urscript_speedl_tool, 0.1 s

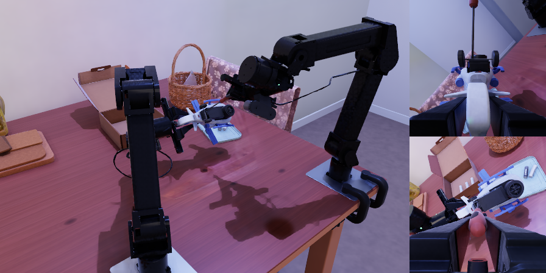R 72 385 892, -54 51 67, 81 52 26, 17. L -32 498 969, 86 5 51, 32 72 -61, 24. Camera 633, 0 50 87, 100 0 0

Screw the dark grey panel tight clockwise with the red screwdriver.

speedl(in_tool([0.001, -0.008, 0.000, -0.38, 0.01, 1.78]), a=5) # right
rq_move(255) # right
speedl(in_tool([0.000, 0.000, 0.000, 0.00, 0.00, 0.00]), a=5) # left
rq_move(255) # left
